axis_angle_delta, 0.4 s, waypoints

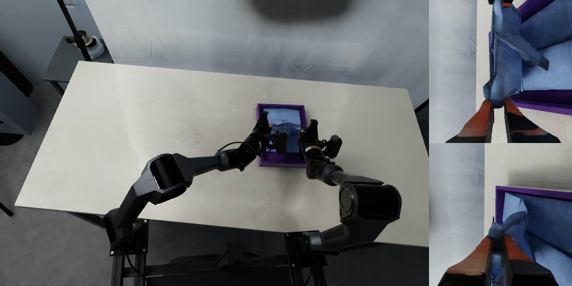R 396 -295 129, 88 -3 -47, -47 2 -88, 12. L 396 -162 133, 74 -43 -52, -58 -1 -82, 12. Camera -104 21 952, 46 1 -89, 7 -100 2

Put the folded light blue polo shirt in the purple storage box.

right position: -1.2 -0.1 -1.8; rotation: 0.10 0.99 -0.04 1.1; gripper: 0.9
left position: -1.2 -0.3 -1.8; rotation: 0.13 0.99 0.04 2.3; gripper: 0.9
